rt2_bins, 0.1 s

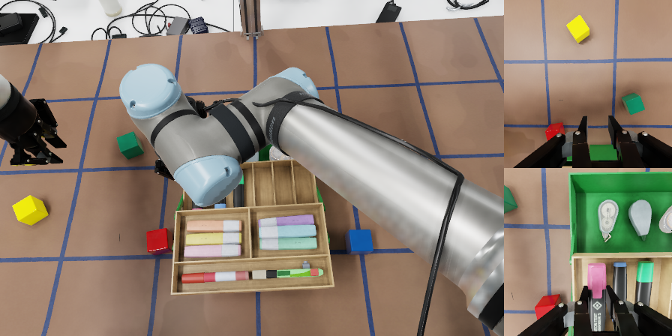R 451 121 146, 0 0 -100, 4 -100 0, 25. L 478 382 244, -1 0 -100, 100 3 -1, 30. Camera 183 -30 793, 41 4 -91, -1 -100 -5

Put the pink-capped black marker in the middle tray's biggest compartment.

0 127 128 123 128 128 128 255 128 128 128 128 128 128 168
